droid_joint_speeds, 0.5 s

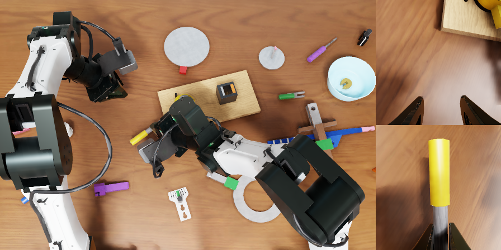R joints 45 117 57 18 -12 -86, 333 117 34, 38 65 -65, 54 42 73, 11. L joints 5 126 96 -63 32 69, 416 204 71, 3 -52 -86, -91 -37 20, 30. Camera 35 35 898, 33 1 -94, 1 -100 0

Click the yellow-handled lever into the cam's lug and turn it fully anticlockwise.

[-0.15, -0.05, -0.06, -0.11, -0.48, -0.46, 1.00, 0.00, 0.00, 0.00, 0.00, 0.00, 0.00, 0.68]
